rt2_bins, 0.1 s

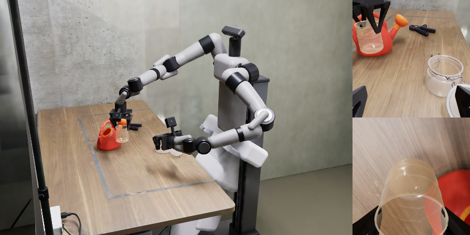R 565 -66 136, 0 1 -100, 90 -43 0, 59. L 420 143 149, 16 -98 -14, -99 -16 1, 89. Camera 940 1687 839, -33 -88 -34, -93 36 0

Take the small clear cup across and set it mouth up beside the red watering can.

0 128 129 123 128 128 128 96 128 128 128 128 128 128 1
